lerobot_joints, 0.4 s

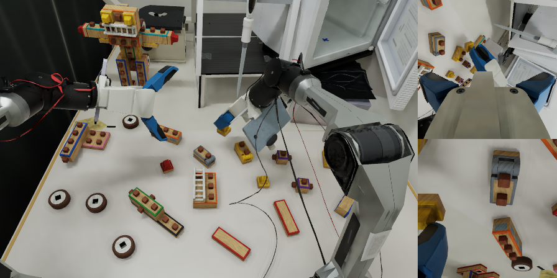R joints 12 106 -86 19 54 -86, 460 -101 101, 34 31 -89, -74 67 -5, 15. L joints -4 97 -71 -67 56 118, 405 34 217, 39 -82 -43, 56 -16 81, 47. Camera -136 -16 705, 66 -5 -75, -3 -100 5
{"right_j1.pos": 11.6, "right_j2.pos": 105.7, "right_j3.pos": -86.1, "right_j4.pos": 19.0, "right_j5.pos": 54.5, "right_j6.pos": -86.2, "right_grip.pos": 11, "left_j1.pos": -3.7, "left_j2.pos": 96.7, "left_j3.pos": -70.5, "left_j4.pos": -66.5, "left_j5.pos": 55.8, "left_j6.pos": 117.6, "left_grip.pos": 33}

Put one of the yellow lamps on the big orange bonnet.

{"right_j1.pos": 11.4, "right_j2.pos": 100.2, "right_j3.pos": -81.3, "right_j4.pos": 23.7, "right_j5.pos": 62.3, "right_j6.pos": -106.1, "right_grip.pos": 0, "left_j1.pos": -3.7, "left_j2.pos": 96.7, "left_j3.pos": -70.5, "left_j4.pos": -66.5, "left_j5.pos": 55.8, "left_j6.pos": 117.6, "left_grip.pos": 33}
